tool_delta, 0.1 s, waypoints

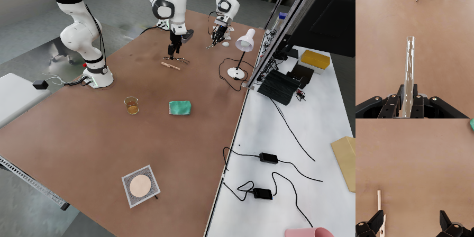R 20 570 936, 0 100 0, -45 0 -89, 89. L 396 693 1391, -40 82 -41, -71 0 70, 18. Camera 760, 6 81 58, 100 -7 0

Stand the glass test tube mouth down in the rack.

R500500499500499500499 L500508482500499500482
